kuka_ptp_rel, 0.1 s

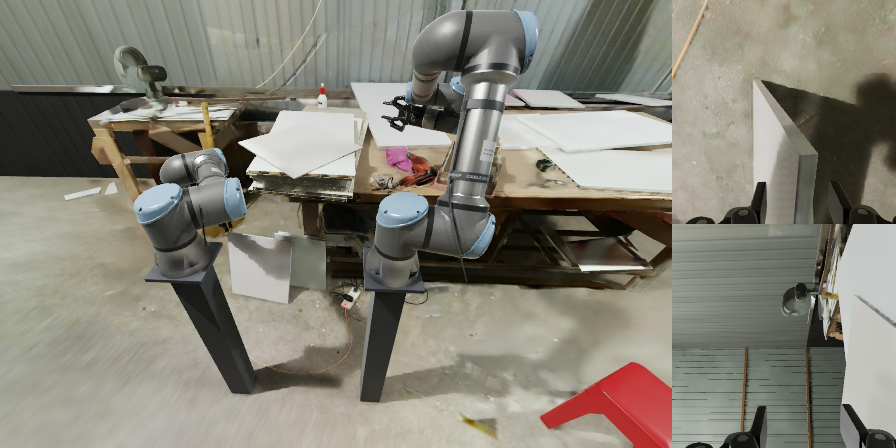R joints -102 -119 -90 -143 194 -83, 642 -312 1126, 44 90 3, 1 3 -100, 53. L joints -60 -190 -33 -63 86 -54, 703 534 410, -21 -20 -96, 98 -12 -19, 45. Camera -571 -171 1483, 78 4 -62, 5 -100 0

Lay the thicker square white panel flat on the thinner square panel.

R: GRIP(52.1)
L: PTP_REL {A1 -0.06, A2 -0.66, A3 0.52, A4 0.15, A5 -0.01, A6 -0.04}
L: GRIP(45.8)
